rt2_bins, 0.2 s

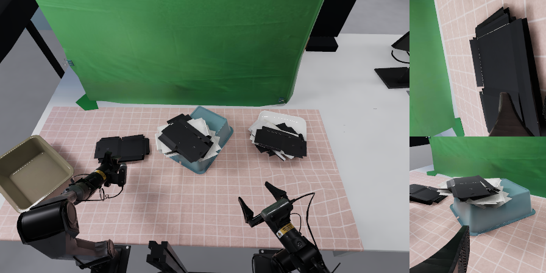R 174 -195 220, 85 50 -16, 51 -86 0, 100. L 346 327 85, 79 -14 -59, -57 15 -81, 33. Camera -101 -39 941, 56 1 -83, 2 -100 0

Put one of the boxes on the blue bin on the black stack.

0 128 128 128 128 128 128 0 124 96 141 122 114 104 147
